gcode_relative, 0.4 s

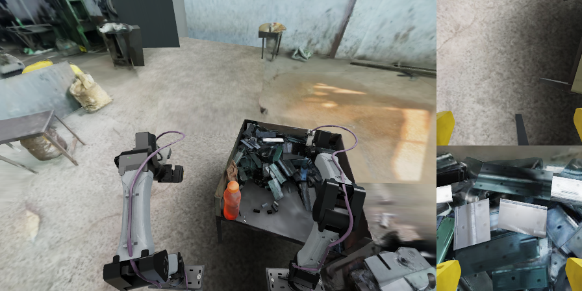R 528 -369 186, 76 -12 -64, -18 -98 -2, 82. L 273 275 294, 44 1 -90, 2 -100 0, 94. Camera -104 42 845, 70 4 -71, 4 -100 -2

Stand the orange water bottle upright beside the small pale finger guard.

T1 G91 G1 X-75.0 Y63.1 Z5.3 A1.4 B-6.2 C12.9 S86.7
